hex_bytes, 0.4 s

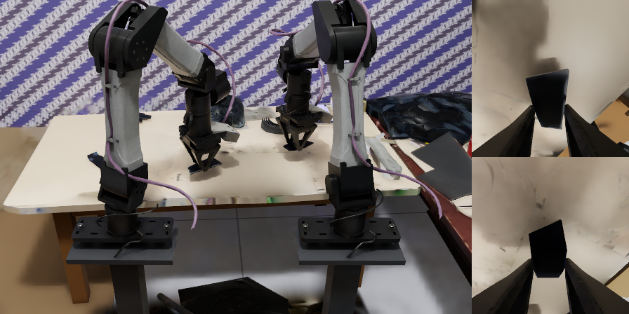R 155 624 1127, 0 100 -3, 49 -2 -87, 37. L -84 635 1045, 1 100 4, 51 3 -86, 35. Camera 677, 0 51 86, 100 0 0

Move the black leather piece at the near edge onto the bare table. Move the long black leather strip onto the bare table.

7FF7FF7F47F97FA80EA4E81080F8AB7D17A6809ADF
